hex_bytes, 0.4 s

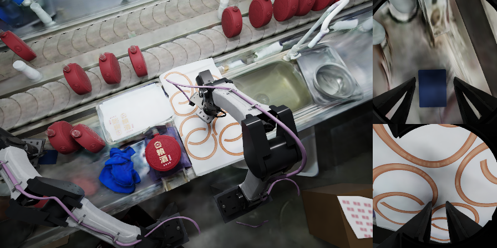R 94 714 255, 0 100 1, 66 0 75, 26. L -629 734 87, -41 91 0, -2 -1 100, 71. Camera 764, 0 96 29, 100 0 0

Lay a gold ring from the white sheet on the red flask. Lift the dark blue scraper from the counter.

80F7DC8928007FC853BA67E77DD8538148277ED323
